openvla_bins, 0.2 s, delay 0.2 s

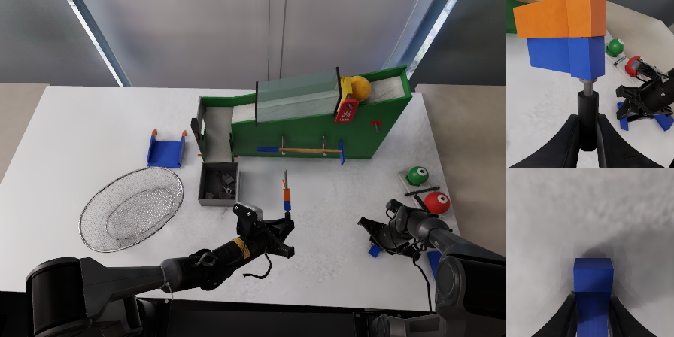R 358 215 849, 3 46 89, 79 53 -30, 23. L 81 134 715, 76 -30 57, 64 22 -74, 14. Camera 875, -2 -46 -89

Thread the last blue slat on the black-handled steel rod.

108 102 116 143 119 144 31 128 128 128 128 128 128 0
